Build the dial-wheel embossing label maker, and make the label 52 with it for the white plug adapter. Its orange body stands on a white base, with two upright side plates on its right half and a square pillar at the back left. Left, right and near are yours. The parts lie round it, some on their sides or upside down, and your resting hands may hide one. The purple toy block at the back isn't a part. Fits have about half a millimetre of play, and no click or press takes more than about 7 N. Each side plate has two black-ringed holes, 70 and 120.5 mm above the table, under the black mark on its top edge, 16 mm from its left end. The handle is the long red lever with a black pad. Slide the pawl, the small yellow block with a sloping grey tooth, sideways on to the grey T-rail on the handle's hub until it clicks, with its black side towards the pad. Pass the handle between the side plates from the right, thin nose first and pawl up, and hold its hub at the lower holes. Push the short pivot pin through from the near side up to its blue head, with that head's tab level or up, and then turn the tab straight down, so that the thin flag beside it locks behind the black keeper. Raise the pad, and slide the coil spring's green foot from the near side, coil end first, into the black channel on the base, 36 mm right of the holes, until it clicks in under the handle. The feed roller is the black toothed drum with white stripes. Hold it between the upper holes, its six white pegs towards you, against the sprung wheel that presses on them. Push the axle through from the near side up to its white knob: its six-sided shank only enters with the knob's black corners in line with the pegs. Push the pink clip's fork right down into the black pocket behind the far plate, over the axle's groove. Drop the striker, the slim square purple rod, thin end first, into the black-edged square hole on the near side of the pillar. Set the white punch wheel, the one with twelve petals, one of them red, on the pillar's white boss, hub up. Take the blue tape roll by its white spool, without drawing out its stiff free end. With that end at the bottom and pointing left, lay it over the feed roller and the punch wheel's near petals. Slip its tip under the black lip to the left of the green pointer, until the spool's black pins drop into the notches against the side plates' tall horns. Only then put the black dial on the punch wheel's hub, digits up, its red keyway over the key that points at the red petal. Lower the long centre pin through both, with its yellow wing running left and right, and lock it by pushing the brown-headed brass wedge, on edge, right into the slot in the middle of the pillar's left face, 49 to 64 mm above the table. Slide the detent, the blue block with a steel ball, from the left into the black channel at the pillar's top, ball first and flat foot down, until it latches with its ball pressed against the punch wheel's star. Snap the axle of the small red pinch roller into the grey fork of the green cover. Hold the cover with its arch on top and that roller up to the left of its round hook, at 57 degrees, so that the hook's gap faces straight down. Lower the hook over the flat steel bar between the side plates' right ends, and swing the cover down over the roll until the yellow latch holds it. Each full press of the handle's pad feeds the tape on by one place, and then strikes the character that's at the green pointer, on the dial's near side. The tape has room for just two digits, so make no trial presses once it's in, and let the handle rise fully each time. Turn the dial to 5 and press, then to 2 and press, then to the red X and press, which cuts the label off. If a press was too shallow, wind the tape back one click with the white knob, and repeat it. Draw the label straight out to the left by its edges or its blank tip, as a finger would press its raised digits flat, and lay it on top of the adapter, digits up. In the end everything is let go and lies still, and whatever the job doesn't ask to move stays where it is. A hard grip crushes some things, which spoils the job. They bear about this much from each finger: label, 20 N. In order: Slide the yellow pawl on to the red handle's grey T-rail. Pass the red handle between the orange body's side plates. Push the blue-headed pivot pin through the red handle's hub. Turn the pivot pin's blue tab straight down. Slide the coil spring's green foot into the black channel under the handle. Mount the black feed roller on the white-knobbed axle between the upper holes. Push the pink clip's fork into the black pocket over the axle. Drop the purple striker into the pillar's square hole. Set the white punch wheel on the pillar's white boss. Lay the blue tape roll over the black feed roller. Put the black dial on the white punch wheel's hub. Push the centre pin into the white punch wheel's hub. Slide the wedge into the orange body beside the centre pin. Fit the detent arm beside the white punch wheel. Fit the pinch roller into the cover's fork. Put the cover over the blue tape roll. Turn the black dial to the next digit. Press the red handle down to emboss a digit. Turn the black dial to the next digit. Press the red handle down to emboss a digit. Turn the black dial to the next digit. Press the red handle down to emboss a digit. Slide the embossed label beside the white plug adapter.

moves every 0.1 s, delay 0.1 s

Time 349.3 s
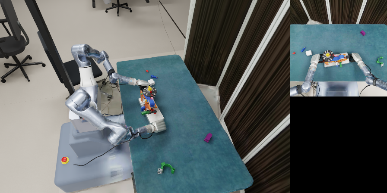C547 R517778435469554578593501537000e463694361 L502769498525573437593501537014e413704545

R495499507 L502500497
R495499507 L501500497
R495499507 L500500500
R495499507
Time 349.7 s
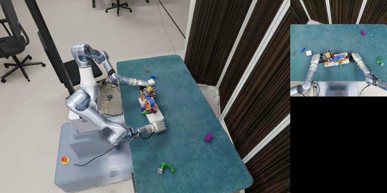C547 R517778435469554578593501537000e463694361 L503769497525574437593501537014e413705544

R495499507
R495499507
R495499507
R495499507 L500500499500500500520
R495499507 L500500499500500500520
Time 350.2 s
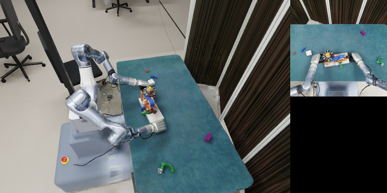C547 R517778435469554578593501537000e463694361 L503769497525574437593501537014e413705545

R495499507 L500500500500500500513
R495499507
R495499507
R495499507
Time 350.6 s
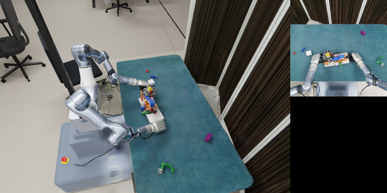C547 R517778435469554578593501537000e463694361 L503768497525574437593500537023e413705545

R495499507
R495499507
R495499507
R495499507
R495499507
R495499507
R495499507
R495499507
R495499507
R495499507 L499500503
R495499507 L498500505
R495499507 L498500506
R495500507 L498499506
R495499507 L498499507
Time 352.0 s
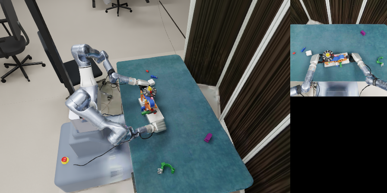C547 R517778435469554578593501537000e463694361 L502769499525573437593501537023e412704546

R495499507 L498500507
R495499507 L497500507
R495500507 L497500507
R495499507 L498499507
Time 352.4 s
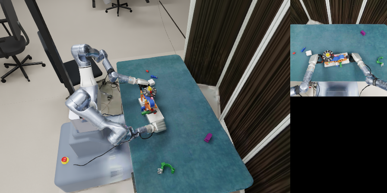C547 R517778435469554578593501537000e463694361 L501769502525573437593501537023e411703547

R495499507 L498502503501500500474
R495499507 L499504500501500500474
R495499507 L500503498
R495499507 L501501498
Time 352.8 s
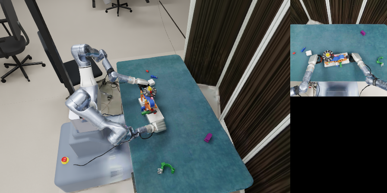C547 R517778435469554578593501537000e463694361 L500770503525574437593501537000e410703548

R495500507 L501500498
R495499507 L502500498
R495499507 L502500497
R495499507 L502500497
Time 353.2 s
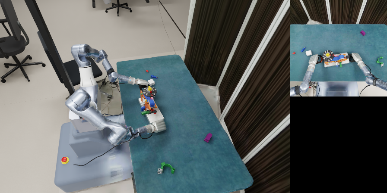C547 R517778435469554578593501537000e463694361 L501770502525574438593501538000e410703547

R495499507 L501499496
R495500507 L501499495
R495500507 L502499494
R495499507 L502499493
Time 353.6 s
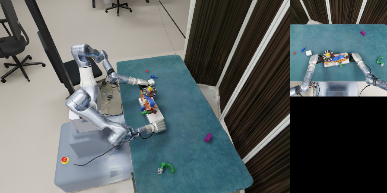C547 R517778435469554578593501537000e463694361 L501770502525575439592500538000e411704546

R495499507 L502499492
R495499507 L501499491
R495499507 L501499490
R495499507 L502498489
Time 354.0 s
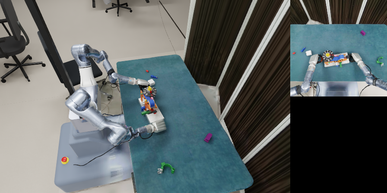C547 R517778435469554578593501537000e463694361 L501770502526575439592500539000e412704546

R495499507 L502498488498502499500
R495499507 L500500500500500500500
R495500507
R495500507
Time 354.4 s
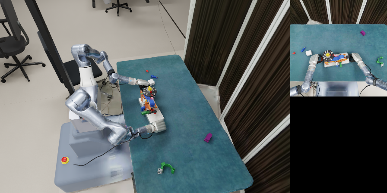C547 R517778435469554578593501537000e463694361 L502770502526575440592500540000e412705545

R495499507
R495499507
R495499507 L501499497
R495499507 L501499495
R495500507 L500499494
R495500507 L500499493
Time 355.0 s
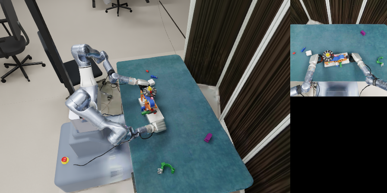C547 R517778435469554578593500537000e463694361 L502770502526576440592500540000e412705545

R495499507 L501498492
R495499507 L501498490
R495500507 L500498489
R495499507 L500498488
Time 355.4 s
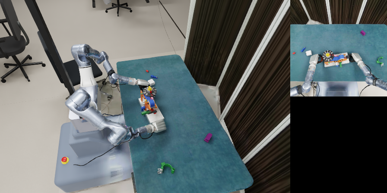C547 R517778435469554578593500537000e463694361 L502770502527576441591500541000e412705544

R495499507 L500498489
R495500507 L501497489
R495499507 L501497489
R495499507 L500498489
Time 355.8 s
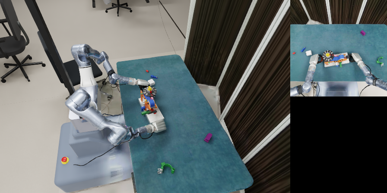C547 R517778435469554578593500537000e463694361 L502770502527576441591500541000e413705544

R495500507 L500498489498502499500
R495499507 L501497489498502499500
R495499507 L501497489498502499500
R495499507 L501498489498502499500
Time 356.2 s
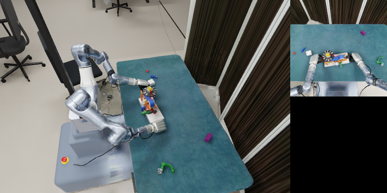C547 R517778435469554578593500537000e463694361 L502770502527576441591500542000e412706544

R495499507 L500498488498502500500
R495500507 L500497488498503500500
R495500507 L500497488498503499500
R495499507 L500498488498503499500
R495499507 L500498488498502500500
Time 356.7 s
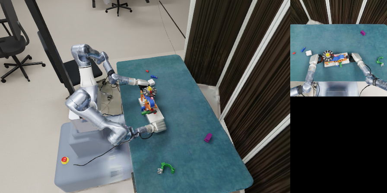C547 R517778435469554578593500537000e463694361 L502770502527576441591500542000e412706544

R495499507 L500498488498502500500
R495499507 L500498488498503499500
R495500507 L500498488498503499500
R495500507 L500498488498503500500
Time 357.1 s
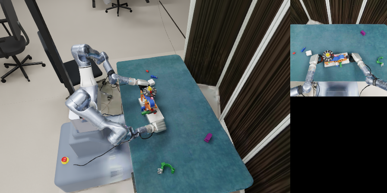C547 R517778435469554578593500537000e463694361 L502770502528576441591500542000e412706544

R495499507 L500498488498503500500
R495499507 L500498488498503500500
R495499507 L500498488498503500500
R495499507 L500498488498503499500
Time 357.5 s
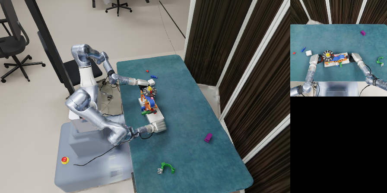C547 R517778435469554578593500537000e463694361 L502770502527576441591500542000e413706544

R495500507 L500497487498503499500
R495500507 L500497487498503500500
R495499507 L500497487498502500500
R495499507 L500497487498502499500
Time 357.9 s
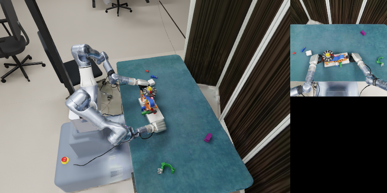C547 R517778435469554578593500537000e463694361 L502770502527576441591500542000e413706544

R495499507 L500497487498503499500
R495500507 L500497487498503500500
R495500507 L500498487498503500500
R495499507 L500498487498503499500
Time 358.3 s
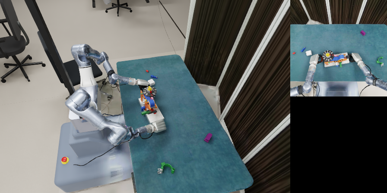C547 R517778435469554578593500537000e463694361 L502770502527576442591500542000e413706544

R495499507 L500498487498503499500
R495499507 L500498487498503500500
R495499507 L500498487498503500500
R495500507 L500498487497503500500
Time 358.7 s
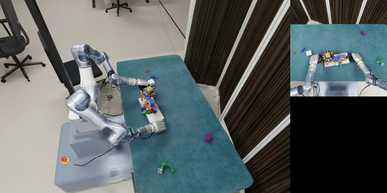C547 R517778435469554578593500537000e463694361 L502770502527577442591499542000e413706544

R495500507 L500499494497503499500
R495499507 L500499499498503499500
R495499507 L499500502
R495499507 L499504502
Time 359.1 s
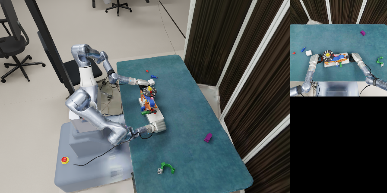C547 R517778435469554578593500537000e463694361 L502770502527575440592500540000e412705545

R495499507 L500507502
R495500507 L499506501
R495500507 L500503499
R495499507 L502501498
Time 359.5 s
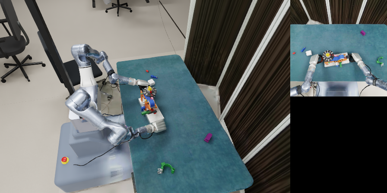C547 R517778435469554578593500537000e463694361 L501771502526575439592500539000e411705545

R495499507 L502501497
R495500507 L501500496
R495500507 L501499495
R495499507 L501499493
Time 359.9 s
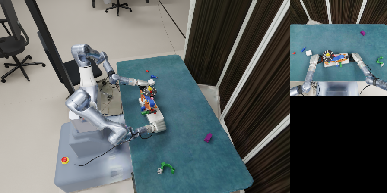C547 R517778435469554578593500537000e463694361 L502772502526575440592500540000e412706544

R495499507 L501499493
R495499507 L500499494
R495500507 L500499494
R495500507 L501498494
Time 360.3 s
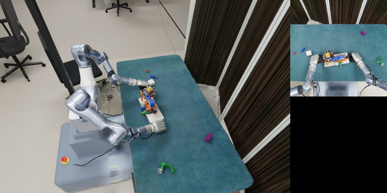C547 R517778435469554578593500537000e463694361 L502772502527576440591500541000e412706544

R495499507 L501498494
R495499507 L500499494
R495500507 L500499494
R495500507 L501498494
R495499507 L501497494
R495499507 L500497493
R495500507 L500496493
R495499507 L500496494
R495499507 L500496494
R495500507 L500497496
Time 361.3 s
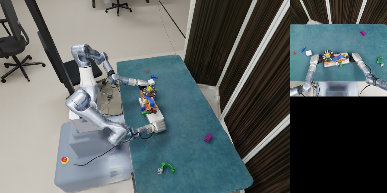C547 R517778435469554578593500537000e463694361 L502771501526575440592500540000e412706544

R495500507 L500498497
R495499507
R495499507
R495500507
R495500507
R495499507
R495499507
R495500507
R495500507 L501500499
R495499507 L501499497
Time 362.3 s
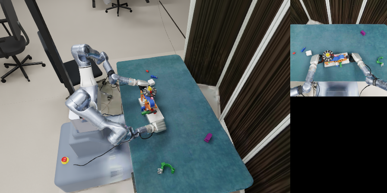C547 R517778435469554578593500537000e463694361 L502770499526575439592500539000e412706544

R495499507 L501499496
R495500507 L501499495
R495500507 L501499495
R495499507 L501499495
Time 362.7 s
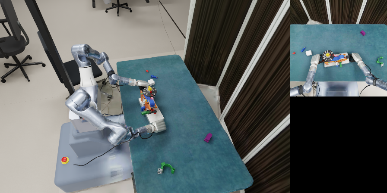C547 R517778435469554578593500537000e463694361 L502770499526575440592500540000e413706543

R495499507 L501499494
R495500507 L501498492
R495500507 L500498491
R495499507 L500498490
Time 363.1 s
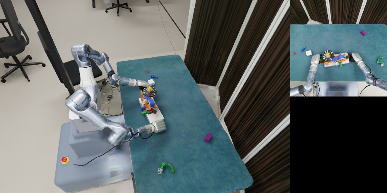C547 R517778435469554578593500537000e463694361 L502770498527576441591500541000e414706543

R495499507 L500498490e507498499
R495500507 L500498490e506498499
R495500507 L501498491
R495499507 L501498491
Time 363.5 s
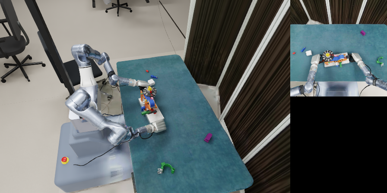C547 R517778435469554578593500537000e463694361 L502770498527576441591500541000e415706542

R495499507 L500498491
R495500507 L500498491
R495500507 L500498491
R495499507 L500498491
R495499507 L500498490
R495499507 L500498489
R495500507 L500498488
R495500507 L500497487
R495499507 L500497488498502500500
R495499507 L500498488498502500500
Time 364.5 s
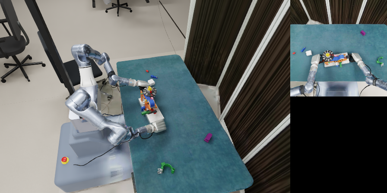C547 R517778435469554578593500537000e463694361 L502770498527576442591499542000e415706542

R495500507 L500498488498503500500
R495500507 L500498488498503500500
R495499507 L500498488498503499500
R495499507 L500498488498503499500
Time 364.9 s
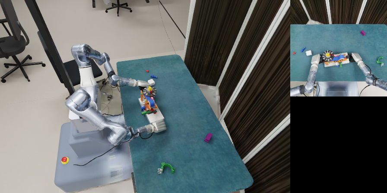C547 R517778435469554578593500537000e463694361 L502770498527576442591500542000e415706542

R495500507 L500497488498503500500
R495500507 L500498488498503500500
R495499507 L500498488497503499500
R495499507 L500498488497503499500
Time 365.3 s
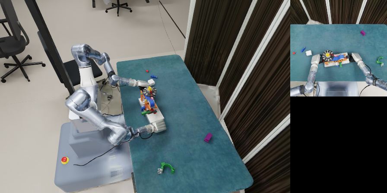C547 R517778435469554578593500537000e463694361 L502770498528576441591500542000e415706542

R495500507 L500497488498503500500
R495500507 L500497488498503500500
R495499507 L500498488498503499500
R495499507 L500498488498503499500
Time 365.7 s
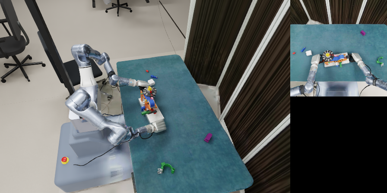C547 R517778435469554578593500537000e463694361 L502770498527576441591500542000e415706542

R495500507 L500498488498503500500
R495500507 L500498488498502500500
R495499507 L500498488498502500500
R495499507 L500498488498503499500
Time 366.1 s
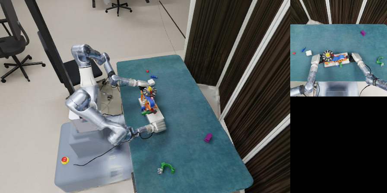C547 R517778435469554578593500537000e463694361 L502770498527576442591500542000e415706542

R495500507 L500498488498503499500
R495500507 L500497488498503500500
R495499507 L500498488498503500500
R495499507 L500498488498503499500
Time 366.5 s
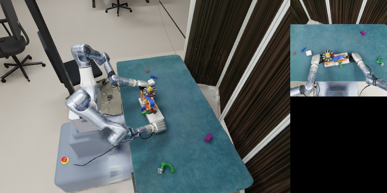C547 R517778435469554578593500537000e463694361 L502770498527576442591500542000e415706542

R495500507 L500498488498503499500
R495500507 L500498488498503500500
R495499507 L500498488498503500500
R495499507 L500498488498503500500
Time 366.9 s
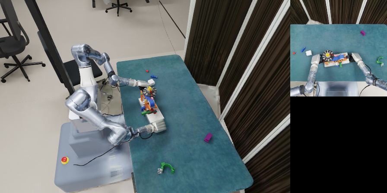C547 R517778435469554578593500537000e463694361 L502770498527576442591500542000e415706543

R495500507 L496497500498503499500
R495500507 L493496513498503499500
R495499507 L491491523
R495499507 L490487532
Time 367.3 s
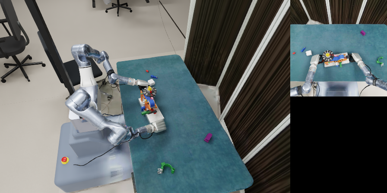C547 R517778435469554578593500537000e463694361 L500768500526575439592500539000e413704546

R495500507 L495487535501495501514
R495500507 L501490537501491502507
R495499507 L502493528501492502500
R495499507 L504500528502490502505
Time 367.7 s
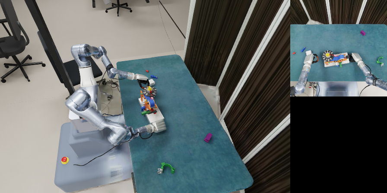C547 R517778435469554578593500537000e463694361 L499763512529576441589501545005e409698552

R495500507 L508505533502488502506
R495500507 L509506534502487502500
R495499507 L508506533502487502509
R495499507 L509506534502486502509
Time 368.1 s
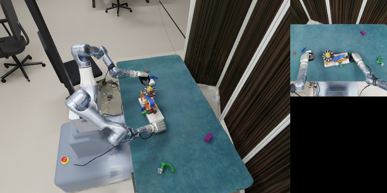C547 R517778435469554578593500537000e463694361 L502765525535578448581502558006e411698551

R495500507 L508505534503487502506
R495500507 L508505533502487502510e514499495
R495499507 L509506534502487503509e515498494
R495499507 L508506533502488503506
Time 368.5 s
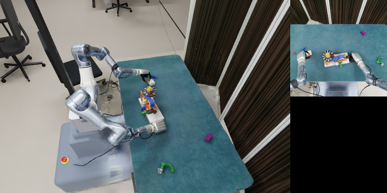C547 R517778435469554578593500537000e463694361 L505767539541580458569503572015e415698549

R495500507 L508506532502487502510
R495500507 L508506534502486502509
R495499507 L508505531502487502506
R495499507 L507505529502488502510
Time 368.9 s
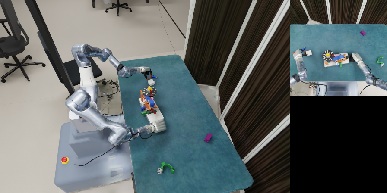C547 R517778435469554578593500537000e463694361 L509770554546583469552502585023e422699545

R495500507 L507505525502490502509
R495500507 L506504522501491502506
R495499507 L505503517500493501500
R495499507 L502502511500496501500
